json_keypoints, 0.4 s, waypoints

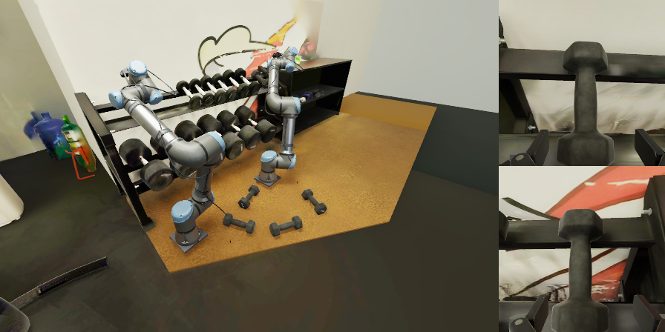R 420 -900 699, 79 -2 -61, -5 -100 -4, 87. L 503 267 698, 79 -13 -60, -10 -99 9, 88. Camera -804 730 1029, 56 -62 -55, -74 -67 0
{"right": {"points": [325.2, -897.7, 772.2, 423.3, -846.2, 701.5, 417.6, -953.3, 697.1]}, "left": {"points": [409.1, 282.4, 770.1, 498.1, 213.4, 702.2, 508.7, 320.1, 693.0]}}

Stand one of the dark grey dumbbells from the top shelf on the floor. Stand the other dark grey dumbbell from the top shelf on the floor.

{"right": {"points": [374.8, -885.9, 734.3, 474.3, -838.7, 665.0, 468.0, -939.0, 660.7]}, "left": {"points": [459.9, 280.0, 736.3, 549.0, 213.7, 668.5, 560.3, 313.4, 660.6]}}
